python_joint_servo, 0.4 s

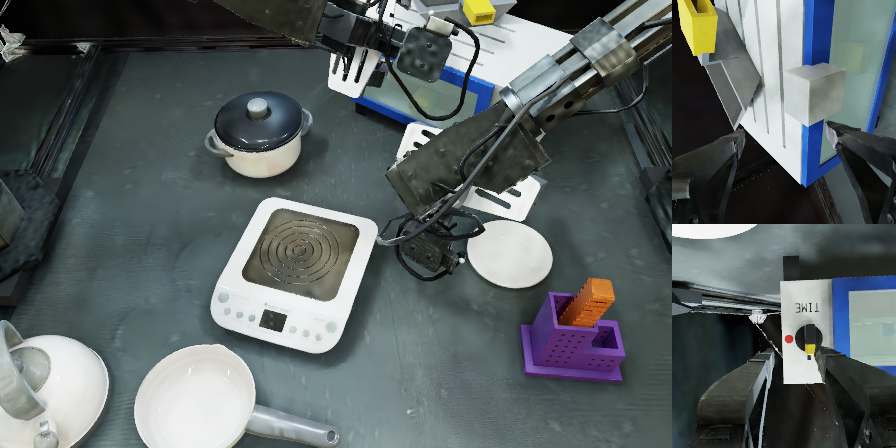R joints 13 26 12 -33 102 -29, 49 -173 105, 68 -52 -51, 62 79 1, 31. L joints 8 22 5 69 40 -4, 214 -60 156, 68 -48 -55, -46 32 -83, 63. Camera -425 2 559, 63 2 -77, 1 -100 -2
right.servo_j([0.231, 0.456, 0.204, -0.573, 1.776, -0.504])
right.gripper.move(0.031)
left.servo_j([0.140, 0.380, 0.080, 1.202, 0.702, -0.069])
left.gripper.move(0.063)

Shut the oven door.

right.servo_j([0.212, 0.426, 0.241, -0.630, 1.739, -0.542])
right.gripper.move(0.030)
left.servo_j([0.137, 0.377, 0.081, 1.208, 0.705, -0.076])
left.gripper.move(0.062)
